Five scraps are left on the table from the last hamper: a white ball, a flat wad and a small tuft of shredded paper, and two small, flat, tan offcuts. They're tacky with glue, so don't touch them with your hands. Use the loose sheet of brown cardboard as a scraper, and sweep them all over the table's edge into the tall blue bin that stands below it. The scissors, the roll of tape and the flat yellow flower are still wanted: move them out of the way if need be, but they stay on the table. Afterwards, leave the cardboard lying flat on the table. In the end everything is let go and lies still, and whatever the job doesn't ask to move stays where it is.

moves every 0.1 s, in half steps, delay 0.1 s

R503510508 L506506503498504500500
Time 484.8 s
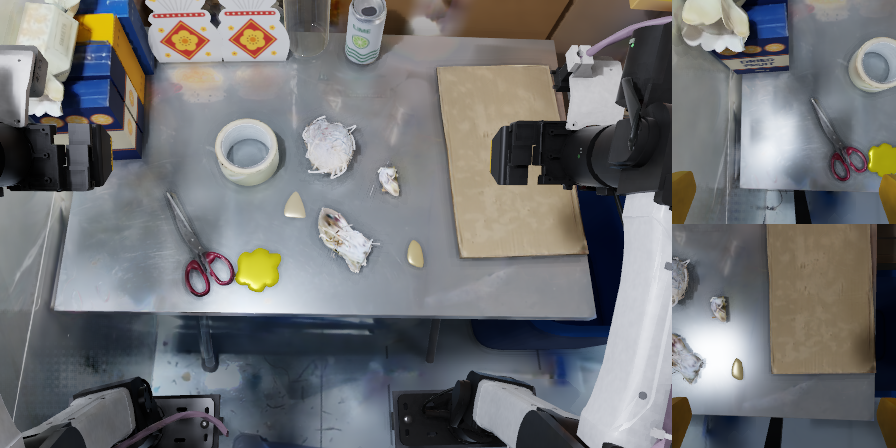C571 R566643320496589546600502505094 L430640314502589545600496503094

R504520514 L511514507496508503500
R508544527500500500492 L524528513493520505495
R509562537500498500492 L533540520491528507495
R508558531 L529534520493526509500
R510562531498498500492 L529534520493528509494
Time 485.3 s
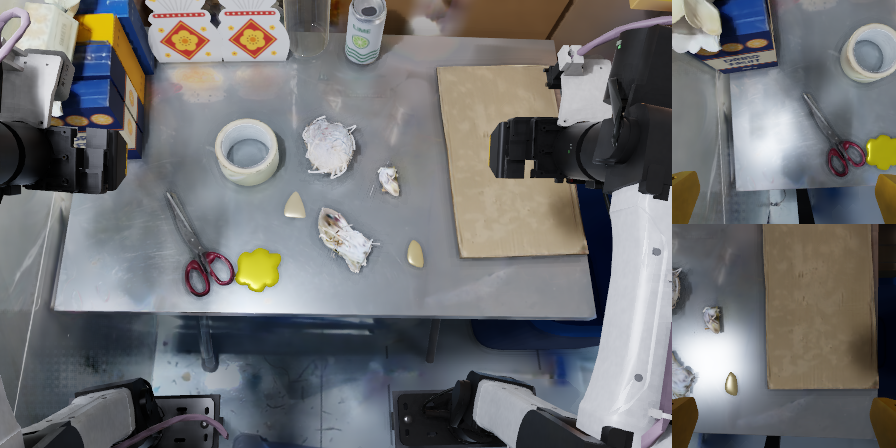C571 R567650325496588547600502505087 L434645315505591541600497495090

R513564537500498500492 L531534522493530511494
R513572539 L535540524493534511500
R513576539498498500492 L535544524491534511495
R515576540498498500492 L535544522491534511495
R515574538 L535542522491534511500
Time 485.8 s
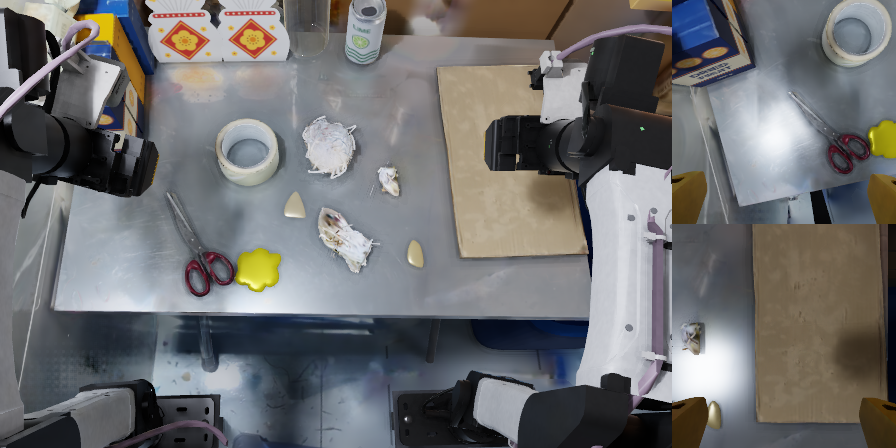C571 R570664335497587549600501506075 L441653319508594534597501476081

R515576538498498502492 L537542521491536511494
R513576539500496502493 L537542523491536511494
R513576539 L535544524491536511500
R511576539498496502492 L535544524491536511495
R511578539498496502492 L537544523491536509495
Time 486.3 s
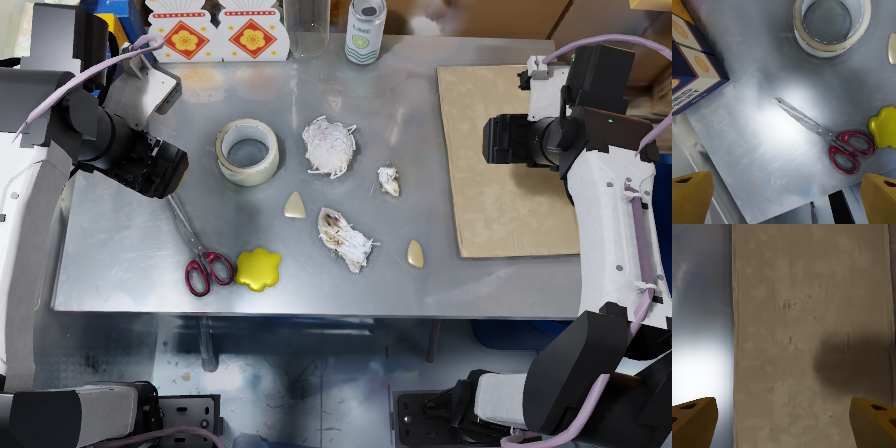C571 R573679345497586550600500506064 L448661324509596525589503455074

R511578537 L537544523493536509500
R511578535499496504493 L539546523491538509494
R511580535499496504493 L541548523491538511494
R508574529 L537544521493536511500
R505578522 L542546527493540511495
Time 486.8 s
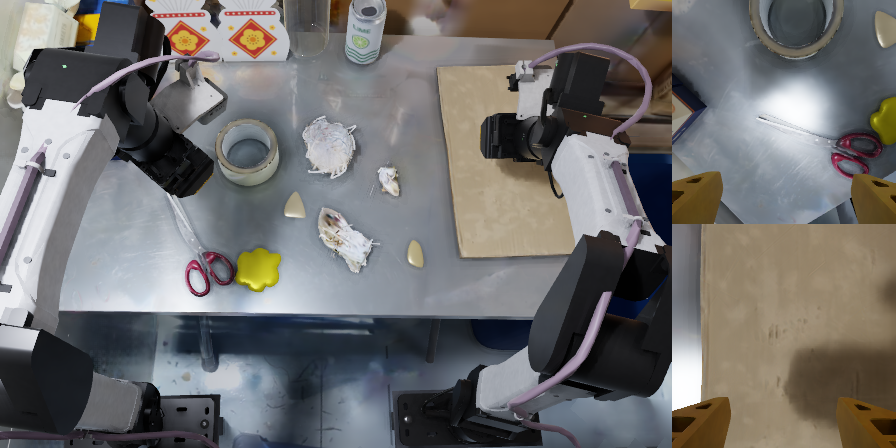C571 R576694354497586551600499507053 L456671328508598516577504437065

R504582518 L546552528489544511495
R503562508 L536538526493536509500
R500558498 L539532533497538506494
R500552498 L546528540499542508494
R499540496 L539520535501534506500
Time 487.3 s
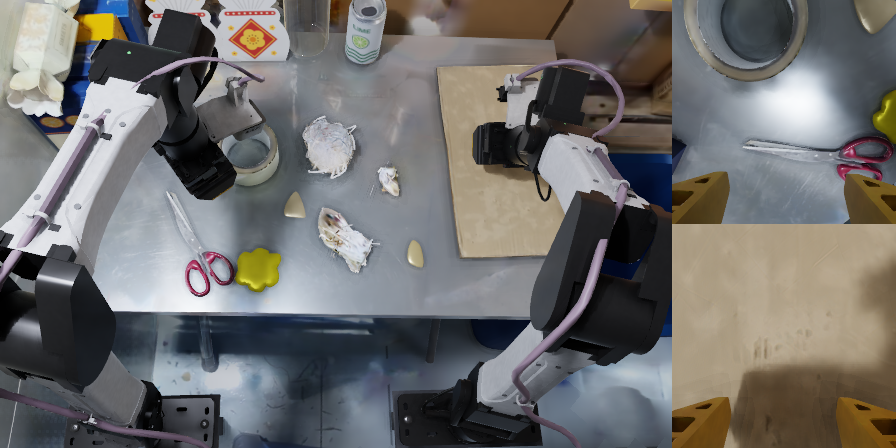C571 R577707358497586551600499507053 L463682331504600504561501421057

R497536490 L540528531497536506495
R499524494 L537524534499534506495
R500520498 L539524535499534506500
R499518496 L536526528497532504495
R499516496 L529518524499528504495
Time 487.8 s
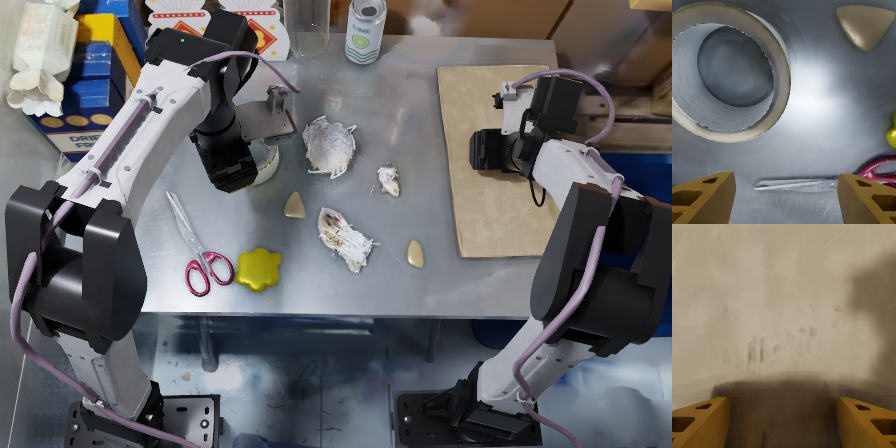C571 R577711357497586551600499507053 L470690336500600498543498410050

R499516494 L525512521499524504500
R499516494 L523510519500520502500
R499514494 L520508518500518502500
R499516494 L518506514500516502500
R499514494 L518504514500514502500
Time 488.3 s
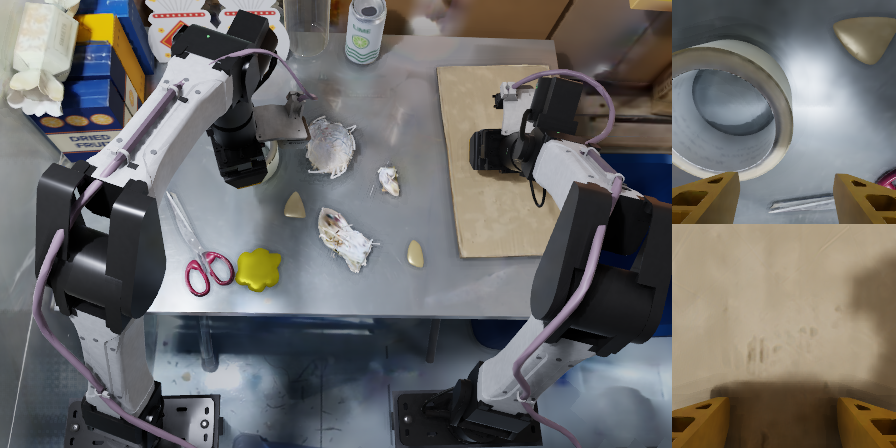C571 R577712357496586551600500507053 L474694339498600496532497405047

R497512494 L518504514500514502500
R497512494 L518506516500514502500
R499512494 L516504514500512500500
R499512494 L511500511500508500500
R499512494 L509496509502506500500
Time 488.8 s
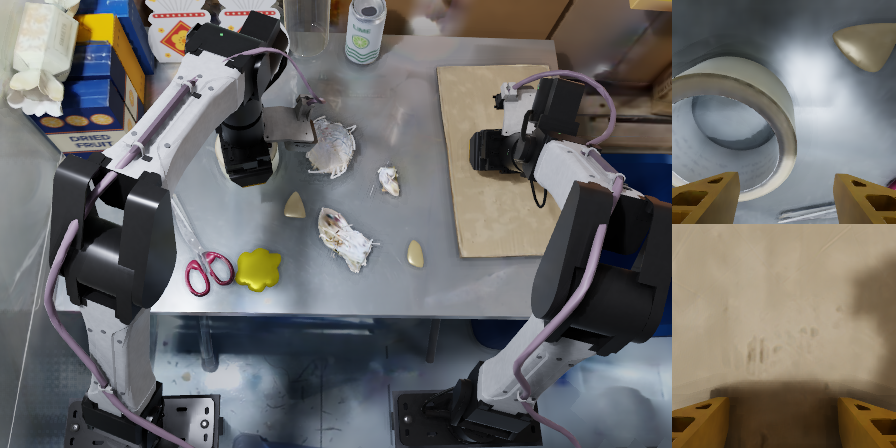C571 R577712358495585552600501508053 L475696340496600495527496404047

R497512494 L509494509502506500500
R499510494 L509494509
R499512494 L511494509
R497512494 L509496505
R499510494 L504500501
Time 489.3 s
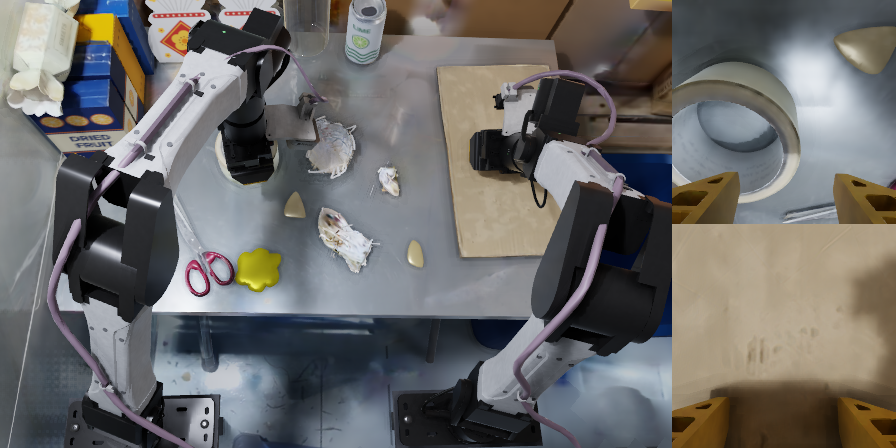C571 R577712358495585552600501508053 L476695341496600495525496403047

R499512494
R499510494
R499512494
R497512494
R497512494
R501510496498500500500 L496516499
R506508497 L491532495
R523506493500502500500 L487560490
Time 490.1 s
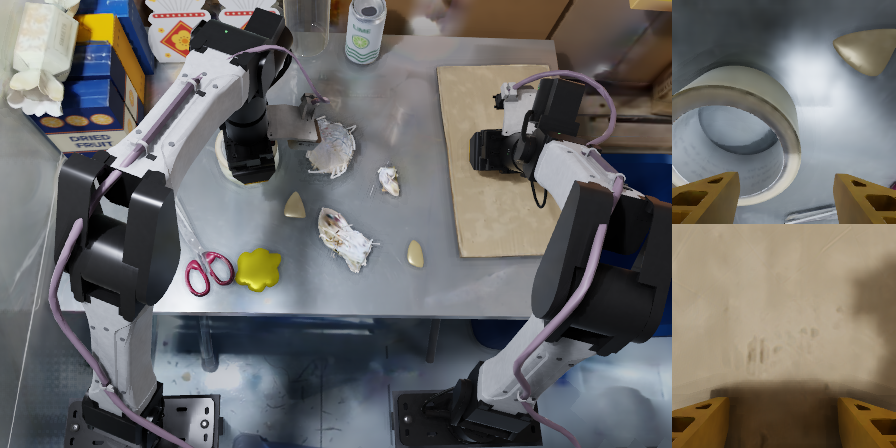C571 R577712358495585552600501509053 L477696342496600496524497403047

R543506488 L484578482
R562508482 L484576484
R572508477496504497500 L486570484
R576510476493506495500 L488548487496498501487
R578510476493506495500 L488532485496498501487
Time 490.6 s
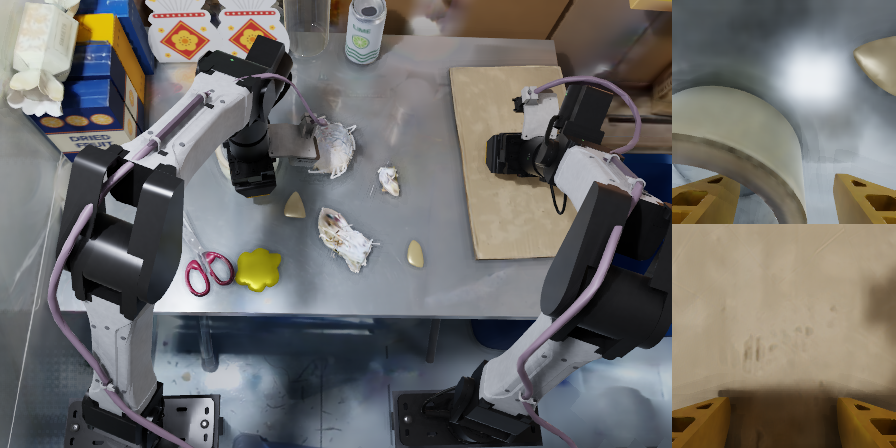C571 R584711357492583555600503509053 L476708341496600497523498403044

R566506481493504495500 L491518489496498501479
R554506485493504495500 L491512491496498501484
R535502489493504493500 L491510491496498501483
R525496491493504493500 L491510491496498501490
R523478493493506493500 L491502491496498501494
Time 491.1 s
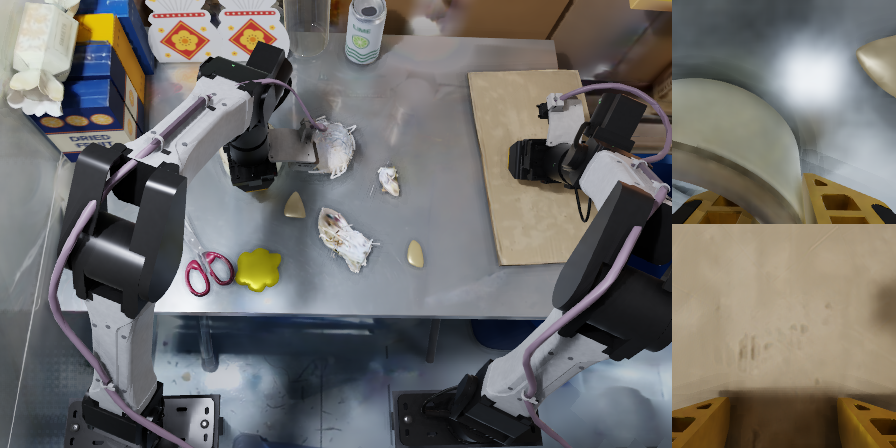C571 R592712355492583555600504509053 L476710340496600496523497403015

R525460493495506493500 L491496491496498501495
R540438499497506494500 L473482495498498500495
R555416505501506496500 L456470504500498500504
R562416514508506503500 L429470509
R560424526514504512500 L418470521
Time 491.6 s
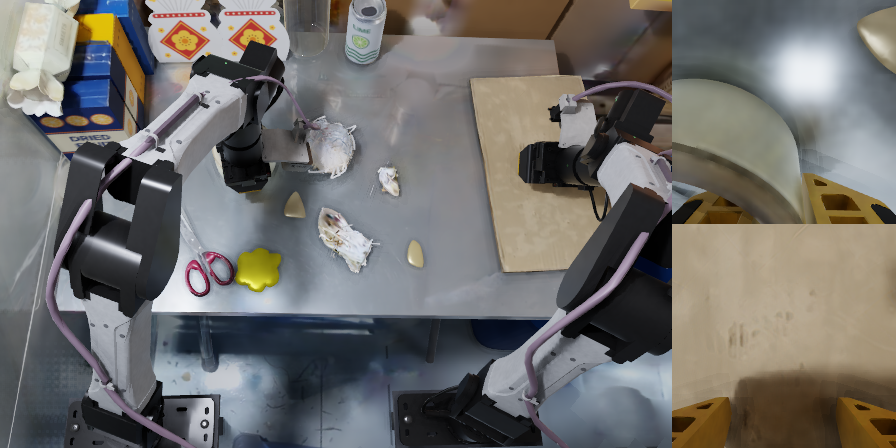C571 R596709350491588547600507506053 L472710340496600493524495403015

R540442525514500516500 L428470519506500497500
R529458524514498528505 L433476515506504499500
R527462523513498537505 L437482514506504499500
R534460528516500542507 L455494510506504499500
R536456528518500544500 L472506504506504499500
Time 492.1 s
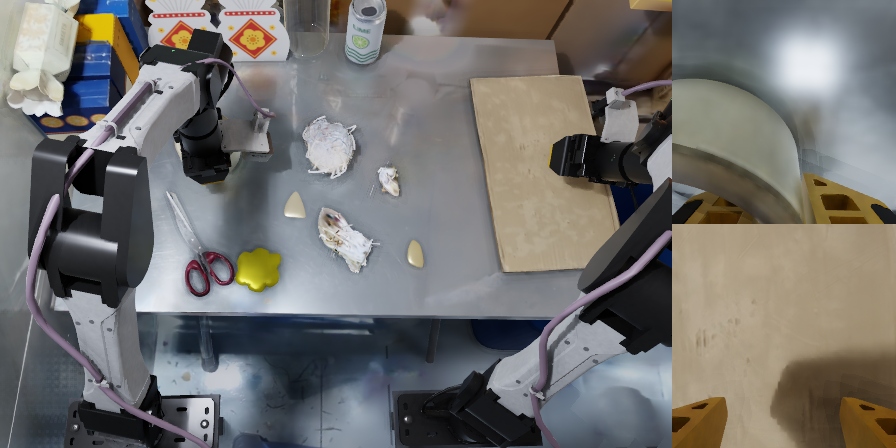C571 R606705350477585548597525501057 L458710343496600492525494404015

R534454528518498546506 L490506499504504499509
R534452530520498546500 L492506499
R536452530522500546506 L492506499502500500515
R536454530522500544505 L492506499502500500515
R538454529524500543506 L491496495500498500523
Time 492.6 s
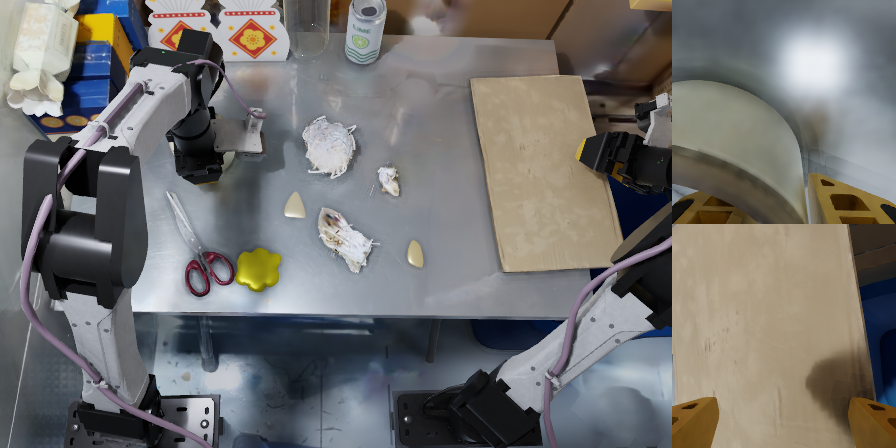C571 R613705351451572549582557498066 L456710344497600495523495403025

R540454529524500541500 L492486497500498500515
R532470526524500531500 L494454499502498500509
R526488527524500517500 L498426500
R513486523519500510500 L500418512508500499500
R507490519517500504500 L516420500514500498508
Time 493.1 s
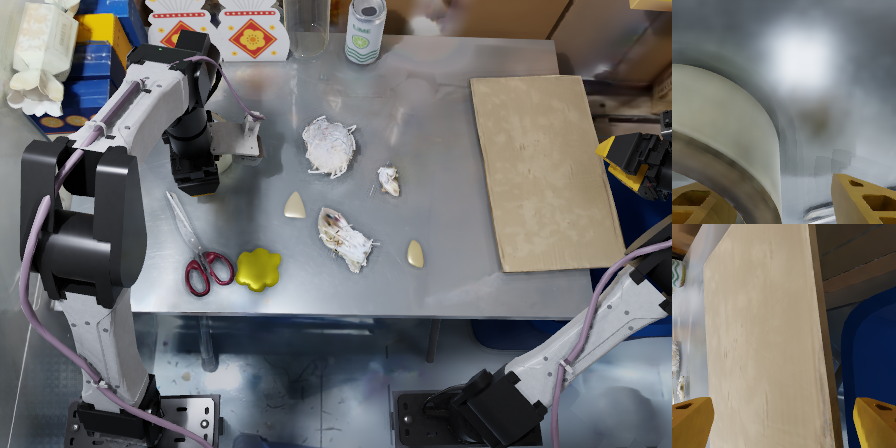C571 R619706352436556553565576498070 L455709341496599489524490403045

R506494517514500498500 L529426472514500498508
R508490515512500496500 L524438471512498498500
R503488510508500499500 L536456451508498499512
R501486508506500499500 L540478438506496499512
R503482508506500499500 L546486423504496499505
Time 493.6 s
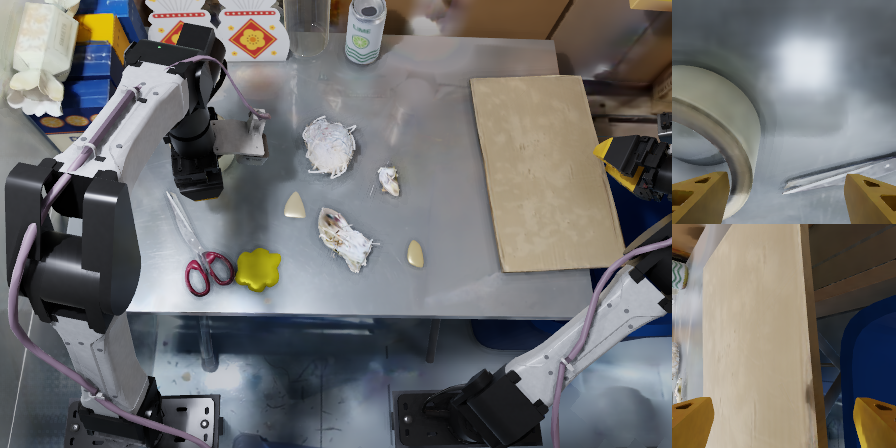C571 R619708353434552554563578502070 L459700335496600492522493403061

R503482508506500499500 L551480427508494499511
R503482510508500499500 L549478429510494499511
R503482510506500499500 L547480429510492497506
R505484507 L546484432508492497512
R503488506 L542486438508492497512
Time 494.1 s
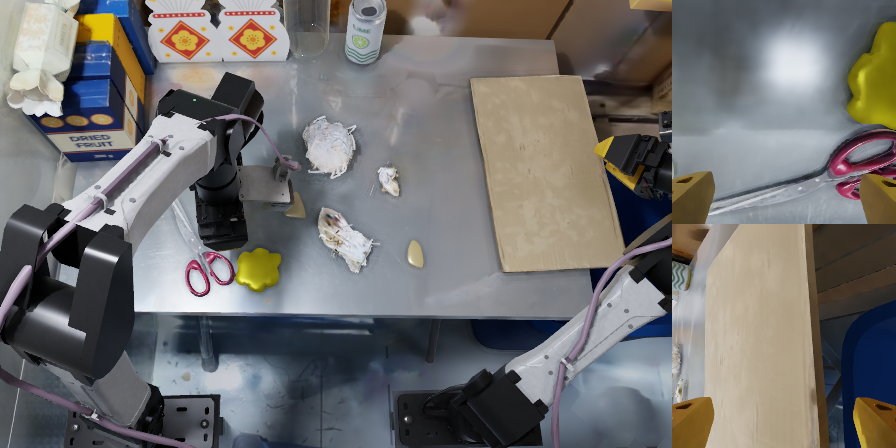C571 R620707354435551556563577503070 L468701319495600492521493402077

R500494500 L537486447508492497506
R498500498 L531486456506492497500
L524486469508492497500
L521486475508492497507
L519486477508494497507
